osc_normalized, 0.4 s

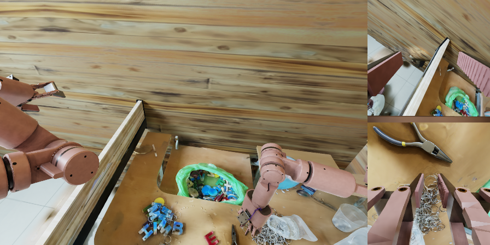R 330 -234 33, -1 0 -100, 93 37 -1, 23. L 527 407 462, 79 -1 -62, 28 -88 37, 81. Base. Camera 57 0 743, 79 -1 -61, -1 -100 0

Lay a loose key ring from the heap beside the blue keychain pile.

[0.025, 0.054, 0.138, 0.000, 0.000, 0.000, 0.60, 0.000, 0.000, 0.000, 0.000, 0.000, 0.000, -1.00, 0.000, 0.000, 0.000]
